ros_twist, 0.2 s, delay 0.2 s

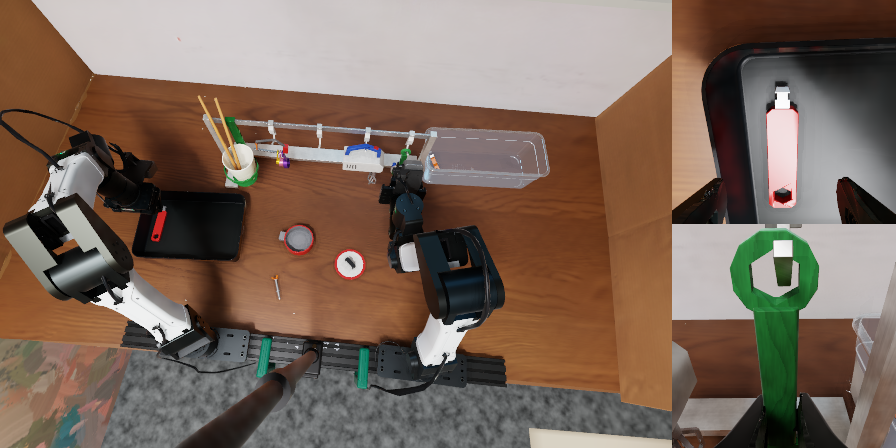R 452 -172 129, 99 2 -15, 2 -100 0, 13. L 304 450 78, 8 0 -100, 3 -100 0, 50. Camera 17 -44 871, 34 2 -94, 10 -100 1

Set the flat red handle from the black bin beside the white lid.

right_twist: {linear: {x: -0.001, y: 0.000, z: 0.001}, angular: {x: 0.00, y: 0.01, z: 0.00}}
right_gripper: {position: 0.000}
left_twist: {linear: {x: 0.000, y: 0.000, z: 0.000}, angular: {x: 0.00, y: 0.00, z: 0.00}}
left_gripper: {position: 0.050}
